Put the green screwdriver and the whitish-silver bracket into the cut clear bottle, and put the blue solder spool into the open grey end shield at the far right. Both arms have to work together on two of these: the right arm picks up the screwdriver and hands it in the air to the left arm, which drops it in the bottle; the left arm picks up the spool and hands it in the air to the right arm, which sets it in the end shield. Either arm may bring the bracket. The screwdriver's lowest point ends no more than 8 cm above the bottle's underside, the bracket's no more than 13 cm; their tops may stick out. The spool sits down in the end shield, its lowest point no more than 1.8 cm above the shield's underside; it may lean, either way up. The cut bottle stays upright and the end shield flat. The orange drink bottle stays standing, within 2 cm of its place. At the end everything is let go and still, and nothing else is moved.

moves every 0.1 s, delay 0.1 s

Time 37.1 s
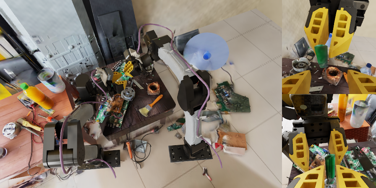C562 R477650361413539470468501595011 L477656358586505551551489415043

L506504511499496500500
L507503510499496500500
L505501509500497500500
L504500509500497500500
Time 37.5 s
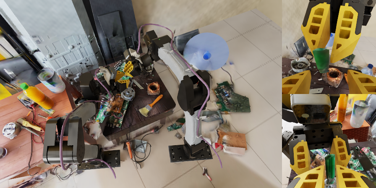C562 R477651361413539470468501595011 L480657360586507551552489415043

L505501509500497500500
L504501508
L504501507
L503501507500497500500
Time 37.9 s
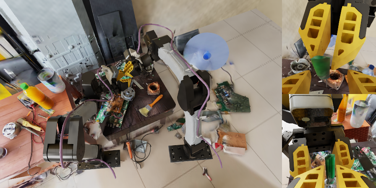C562 R477651360413539470468501595011 L481657361585507552552489415043

L502501506
L501501506
L500501505
L500501505
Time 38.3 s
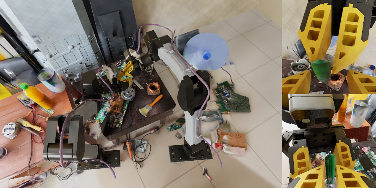C562 R477651360413539470468501595011 L482657362585507552552489416043

L500501504
L500501504
L500501503
L500500502
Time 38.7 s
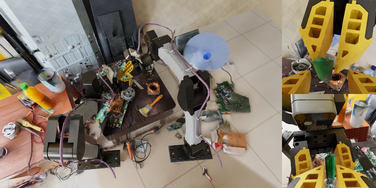C562 R477650361413539471468500595011 L482658363585507553553489416043

hold
R500502500
hold
hold
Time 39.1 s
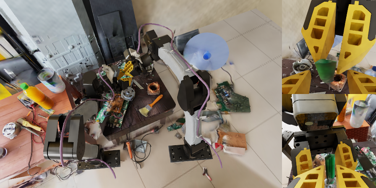C562 R477650361413539471468500595011 L482658363584507554554489417043

hold
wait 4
L500501500500500500460
L500501500500500500460
L500501500500500500478
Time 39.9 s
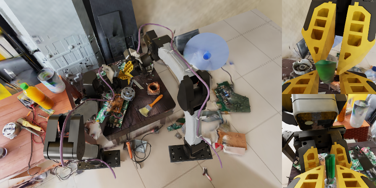C562 R477650361413539471468500595011 L482658363584507554554489417016

L499500500500500500490
L499500500500500500490
L499500500500500500490
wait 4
R500501500499500499514
R500501500499500499510
R500501500499500499508
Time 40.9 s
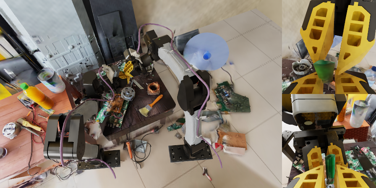C562 R477651361413540471468500595016 L482658363584507554554489417010

hold
hold
R500498500
R500498500 L491502500498496500490
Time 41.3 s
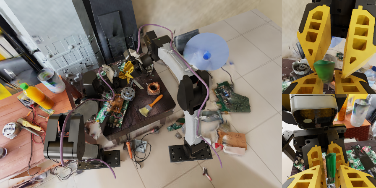C562 R477651361413540470468502595021 L482658363584507554554489417010

R499497500 L483505500497493500490
R499497500 L470504504493486500490
R499497500 L461504506489481499490
R500497500 L455502511486476499490
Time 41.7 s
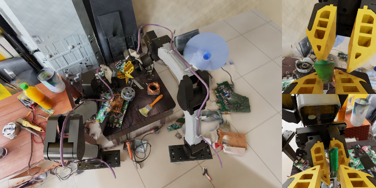C562 R477651361413540470468502595021 L478658364581507558559488420010

R500498500 L457504511483476498490
R500498500 L459505512482476498490
L458501514482475498490
L457495515483475498490
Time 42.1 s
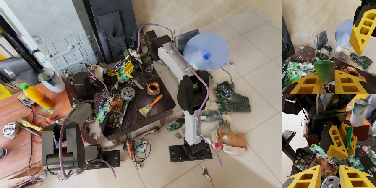C562 R477651361413540470468502595021 L465658368565516574576478438010

L457492514484475498490
L456493512484474498490
L456495510484474498490
L455495507484474498490
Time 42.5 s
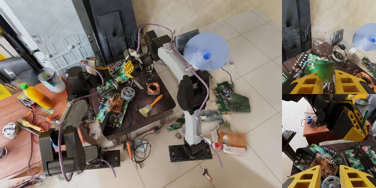C562 R477651361413540470468502595021 L453656374546526585587470461010

L454493506485474499490
L454492504485474499490
L454493502485474499490
L453496501484474499490
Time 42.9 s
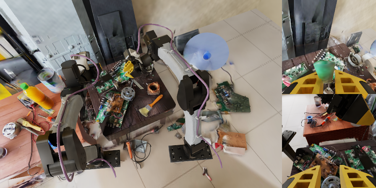C562 R477651361413540470468502595021 L441653377525536590593466487010

L452501500483474498490
L452504500482473498490
L453507498482473498490
L453505496483473499490
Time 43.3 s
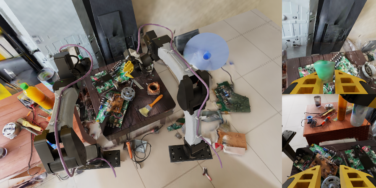C562 R477651361413540470468502595021 L428649380504547588593466514010

L452504494483473499490
L452503493484473500490
L452503492484472500490
L453503491484472500490
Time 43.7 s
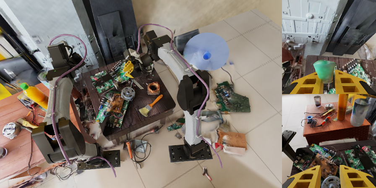C562 R477651361413540470468502595021 L415648381484557580586469540010

L453503490484472501490
L452503487484472501490
L453504485484472501490
L453504483485471502490
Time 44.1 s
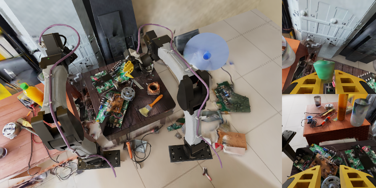C562 R477651361413540470468502595021 L402646383465565567574475563010

L453505482485471502490
L453506480485471503490
L453506479485470503490
L456508477486472504490
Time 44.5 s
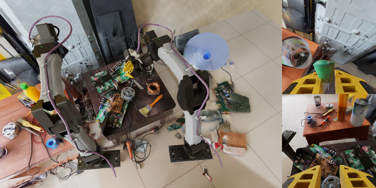C562 R477651361413540470468502595021 L389644383448569550556483581010

L461509476487474504490
L467509475488478504490
L477507478490484503490
L481507479491486502490
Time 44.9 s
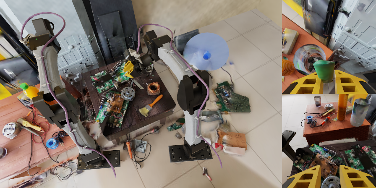C562 R477651361413540470468502595021 L378645381437570533537491592010

L483507481491488502490
L482506483492488503490
L483508483492489502490
L484508483492490502490
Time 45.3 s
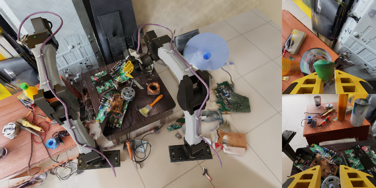C562 R477651361413540470468502595021 L375645380433570525529494595010

L484507483492490502490
L485506484492490502490
L487506484492491502490
L490507484492493501490
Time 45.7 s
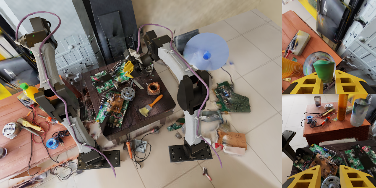C562 R477651361413540470468502595021 L371645379430569520523495597010

L493507484492495501490
L494506485493496501490
L494505486494496501490
L494506487494496501490
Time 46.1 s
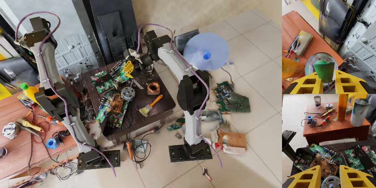C562 R477651361413540470468502595021 L371646378429569517521497598010

L495506488494497500490
L497505492495498500490
L499505496497499500490
L500503499
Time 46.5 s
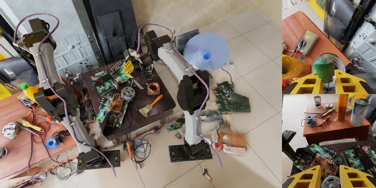C562 R477651361413540470468502595021 L369647375429569512518502598010

hold
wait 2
L493498502
L485496504
L477502505500501499490
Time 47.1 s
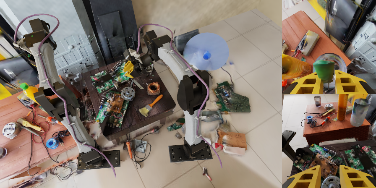C562 R477651361413540470468502595021 L368647375428569511517502598010

L474510505
L484524504498503496490
L492531508500505495490
L499537512501505495490
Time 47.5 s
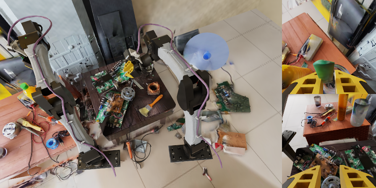C562 R477651361413540470468502595021 L361651373428570507513505599010

L501530512504506496490
L500510512508505499490
L499499512509504500490
L499489511511504501490
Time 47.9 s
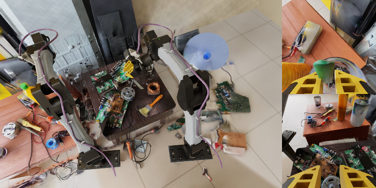C562 R477651361413540470468501595021 L361668374434575502515510598010

L500487509510504501490
L501488507509504500490
L501486507508503501490
L501484507508503501490
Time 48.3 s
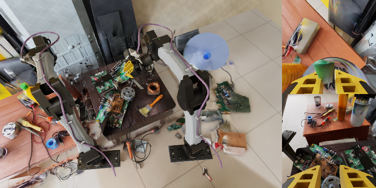C562 R477651361413540470468501595021 L361672374434575504516509598010

L501486506508503501490
L501485506508503501490
L502485506508503500490
L501483506508503500490
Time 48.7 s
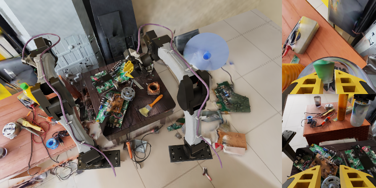C562 R477651361413540470468501595021 L361674374434575504516509598010

L501482506508503501490
L501482505508503501490
L502480505508503501490
L502477506508503501490
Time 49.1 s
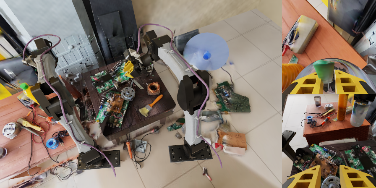C562 R477651361413540470468501595021 L360676375435575504516508598010

L501476506508503501490
L502477505508503501490
L501479505507503501490
L500486503504502501490
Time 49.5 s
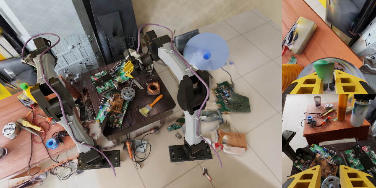C562 R477651361413540470468501595021 L361672375434575508517504599010

L500496503
L500504502
L500505501
L500505501
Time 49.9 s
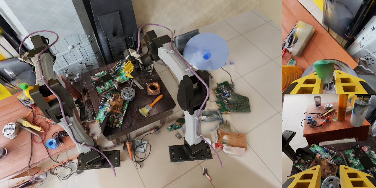C562 R477651361413540470468501595021 L361669376434574512518501598010

L499505501
L500504501
L500504501
L500504501
L500504501
L500504501
L499504501
L500504501
L500503500
hold
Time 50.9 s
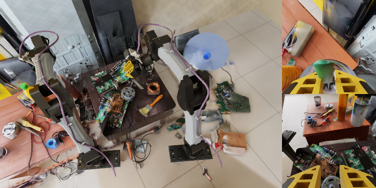C562 R477651361413540470468501595021 L361670376434574511518501598010

hold
hold
L500500499500500500514
L500500499500500500512
L500500499500500500510
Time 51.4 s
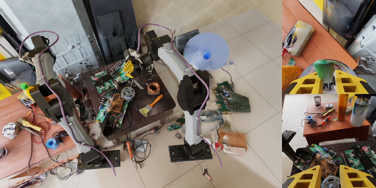C562 R477651361413540470468501595021 L361670376434574511518501598017

hold
hold
hold
hold
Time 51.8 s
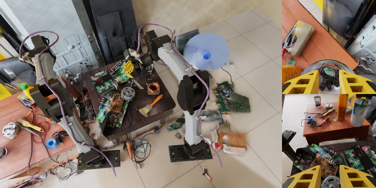C562 R477651361413540470468501595021 L361670376434574511518501598022

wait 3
L500489499
L500477499
L509461497498506498500
L517453495495511497500
L530466487490518493500
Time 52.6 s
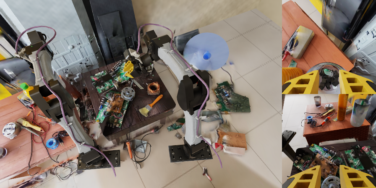C562 R477651361413540470468501595021 L361661377433573514520499598022

L541477481487522491500
L536488482489518492500
L538484478491520492500
L540483475492522492500
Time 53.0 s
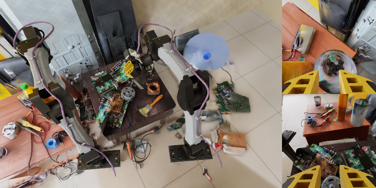C562 R477651361413540470468501595021 L367656373440578516534507594022

L541487467490525491500
L540488463490527490500
L535492459490527490511
L530497457490527490511
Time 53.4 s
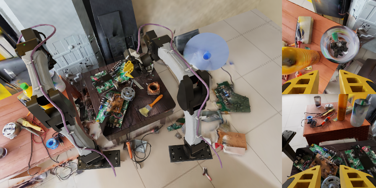C562 R477651361413540470468501595021 L377653364450585520554513583024

L520500466493520492507
L515503465493519492511
L514505464494521492510
L513505464494519492505
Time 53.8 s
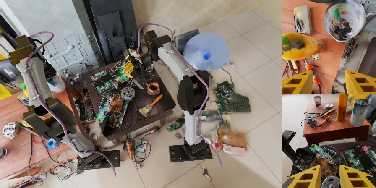C562 R477651361413540470468501595021 L381655353460590520569515570040

L511504462495519492511
L510505462496520493511
L510509460496520492506
L509510459496521492510
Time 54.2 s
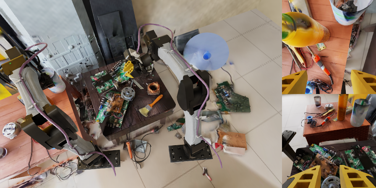C562 R477651361413540470468501595021 L380659341469594518580515558053

L509510461497521493510
L510512460497522493506
L511507473499518494500
L510507474500518494510
